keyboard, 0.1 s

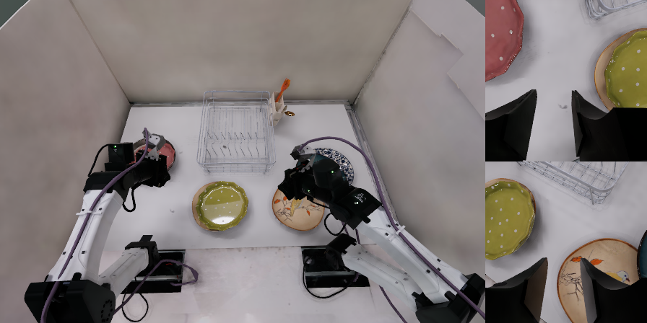R 142 670 321, -54 56 62, 82 18 55, 38. L -271 683 360, 27 72 63, 95 -7 -32, 39. Camera 852, 0 86 52, 100 0 0

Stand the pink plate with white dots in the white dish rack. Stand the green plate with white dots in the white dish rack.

R> a6 f4 s6 i1 q3 l2 x1 L> a4 f6 w3 e2 j3 x1
